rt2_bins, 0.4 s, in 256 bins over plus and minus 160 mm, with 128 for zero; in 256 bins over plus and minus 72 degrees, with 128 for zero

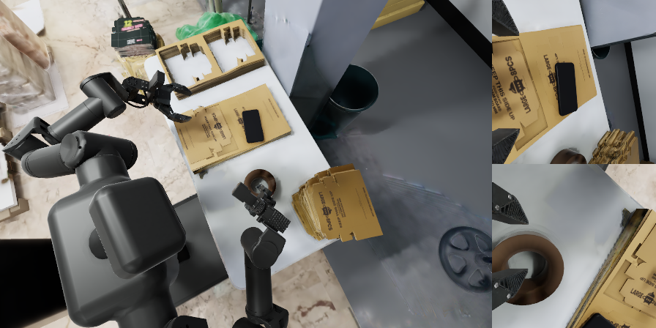R 338 25 130, -1 45 -89, 87 44 21, 59. L 264 441 197, 75 -31 -58, -38 -93 0, 108. Camera 242 -102 1030, 12 27 -96, 91 -42 0

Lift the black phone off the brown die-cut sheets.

0 125 129 162 126 106 145 114 128 128 128 128 128 128 0
